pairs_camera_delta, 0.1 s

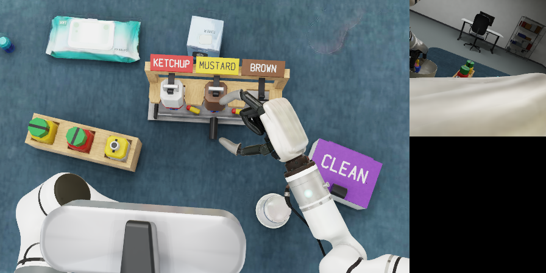R 36 -24 887, -100 -3 8, 1 -98 -20, 59, tips -21 88 129, -33 141 146, -32 81 87, -42 81 67, -56 83 55. L -270 206 1059, 5 3 100, -100 -4 5, 34, tips -3 93 122, 13 128 146, 18 80 84, 35 78 77, 50 82 63. Camera 1124, 0 -18 -98

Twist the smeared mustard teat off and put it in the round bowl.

R: rotation rx=+0.0 ry=+0.1 rz=+0.0 grip=+5 thumb thumb_x=+0 thumb_y=+0 thumb_z=+0 index index_x=+0 index_y=-1 index_z=+0 | L: position x=+0 y=+1 z=+1 rotation rx=+0.0 ry=-0.3 rz=+0.0 grip=+11 thumb thumb_x=+0 thumb_y=+0 thumb_z=+0 index index_x=+0 index_y=+2 index_z=+0
